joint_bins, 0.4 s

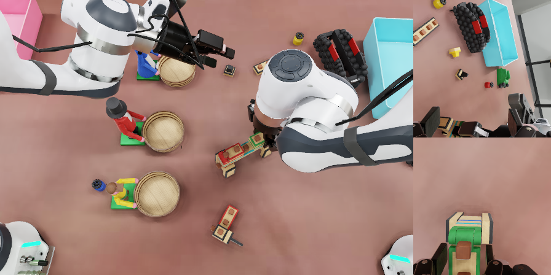R joints 26 12 26 -136 -12 145 121, 309 -124 102, 1 -1 -100, -85 -52 0, 46. L joints -29 15 -15 -119 -90 143 48, 443 -12 266, 1 -86 -51, -28 -49 82, 77. Camera -4 -1 896, 36 3 -93, 3 -100 -2

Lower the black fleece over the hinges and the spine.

125 113 132 130 141 113 115 132 128 128 128 128 128 128 128 224
